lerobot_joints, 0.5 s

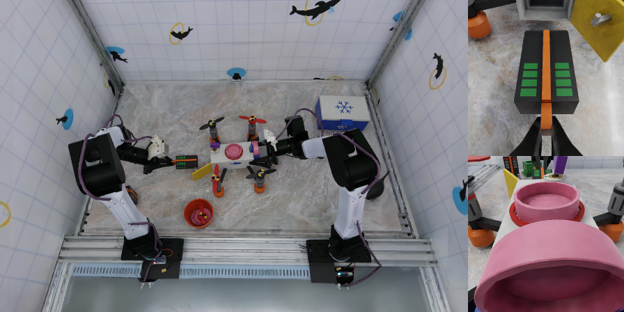R joints 19 115 55 13 -69 -44, 329 -26 80, -6 96 -28, 100 6 -1, 75. L joints 18 109 64 -62 50 109, 295 270 70, 8 -79 -61, -99 -13 3, 7. Camera -172 14 950, 49 2 -87, 1 -100 -2
{"right_j1.pos": 19.1, "right_j2.pos": 115.3, "right_j3.pos": 55.5, "right_j4.pos": 13.5, "right_j5.pos": -68.5, "right_j6.pos": -43.6, "right_grip.pos": 81, "left_j1.pos": 18.5, "left_j2.pos": 109.0, "left_j3.pos": 63.8, "left_j4.pos": -61.9, "left_j5.pos": 50.4, "left_j6.pos": 109.4, "left_grip.pos": 7}

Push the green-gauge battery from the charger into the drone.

{"right_j1.pos": 19.1, "right_j2.pos": 115.2, "right_j3.pos": 54.8, "right_j4.pos": 14.8, "right_j5.pos": -68.8, "right_j6.pos": -42.4, "right_grip.pos": 37, "left_j1.pos": 15.1, "left_j2.pos": 109.9, "left_j3.pos": 60.1, "left_j4.pos": -56.4, "left_j5.pos": 58.1, "left_j6.pos": 108.4, "left_grip.pos": 0}
